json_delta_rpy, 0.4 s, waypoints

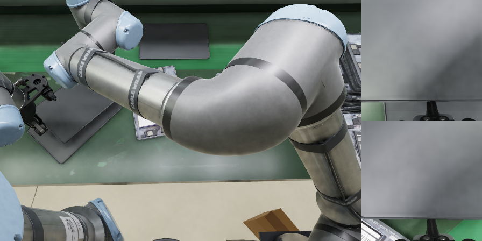R 580 206 43, 0 0 -100, 69 72 0, 0. L 378 398 42, 0 0 -100, -69 -73 0, 0. Camera 80 -4 747, 41 -2 -91, -2 -100 1

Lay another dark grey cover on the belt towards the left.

{"right": {"position": {"x": 18.9, "y": -11.0, "z": 0.0}, "rotation": {"roll": -0.1, "pitch": 0.3, "yaw": -4.6}}, "left": {"position": {"x": 39.0, "y": 2.3, "z": 0.5}, "rotation": {"roll": 0.0, "pitch": -0.3, "yaw": -1.9}}}
